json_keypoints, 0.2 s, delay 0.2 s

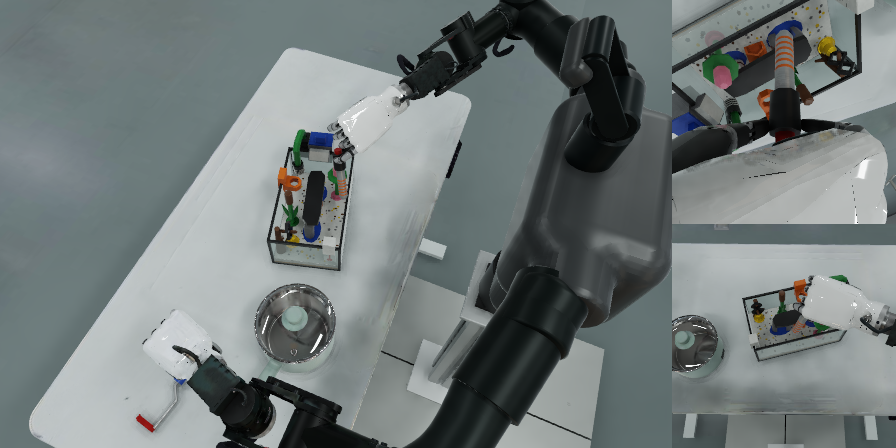R 393 -35 238, 40 27 -88, 5 95 31, 25, tips -30 101 192, -31 160 204, -32 117 142, -51 122 141, -69 129 139. L 474 389 202, 26 -34 -90, 92 -19 34, 28, tips 12 99 199, 12 158 209, 20 115 147, 38 118 146, 56 125 146. Camera 148 525 1002, 21 -46 -86, -91 -41 0
{"right": {"points": [344.4, -67.6, 343.2, 391.3, -56.5, 231.0, 393.7, -14.2, 245.1], "thumb": [-29.8, 101.0, 191.6], "index": [-30.7, 160.3, 204.1], "middle": [-32.4, 117.3, 141.5], "ring": [-51.4, 122.2, 141.1], "little": [-69.1, 129.3, 139.0]}, "left": {"points": [443.6, 430.4, 310.2, 496.3, 384.8, 209.7, 452.5, 394.0, 193.8], "thumb": [11.6, 98.9, 199.3], "index": [11.8, 158.1, 208.7], "middle": [20.1, 115.4, 146.9], "ring": [38.4, 117.9, 146.2], "little": [56.4, 125.1, 146.2]}}

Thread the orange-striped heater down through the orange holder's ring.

{"right": {"points": [358.0, -63.2, 352.6, 417.0, -45.3, 249.1, 416.7, -25.9, 254.2], "thumb": [-29.8, 100.9, 191.6], "index": [-30.7, 160.1, 204.1]}, "left": {"points": [443.4, 430.5, 310.2, 498.5, 384.4, 210.5, 450.2, 394.5, 192.9], "thumb": [11.6, 99.0, 199.3], "index": [11.8, 157.5, 208.6], "little": [56.4, 125.1, 146.1]}}
